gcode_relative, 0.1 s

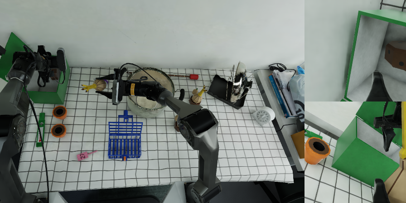R 422 75 179, 24 94 -22, 80 -6 59, 47. L 551 290 132, 54 2 -84, -84 -8 -54, 48. Camera -1 12 864, 44 -19 -88, -10 -98 16

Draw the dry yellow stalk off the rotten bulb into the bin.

T1 G91 G1 X-1.9 Y-4.3 Z-1.2 A-0.8 B-0.2 C1.3 S1.1
T2 G91 G1 X-8.3 Y-6.3 Z8.9 A0.8 B-0.1 C-1.6 S48.2
